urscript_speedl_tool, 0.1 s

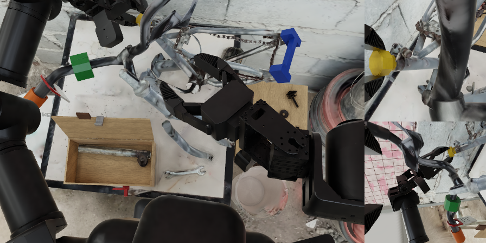R -6 499 201, -65 33 69, -75 -10 -66, 72. L -115 748 463, 45 87 21, -84 49 -21, 40. Camera 1051, 0 98 22, 100 0 0

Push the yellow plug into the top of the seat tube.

speedl(in_tool([0.000, 0.000, 0.000, 0.00, 0.00, 0.00]), a=5) # right
rq_move(59) # right
speedl(in_tool([0.010, 0.002, 0.017, 0.00, 0.00, 0.00]), a=5) # left
rq_move(255) # left
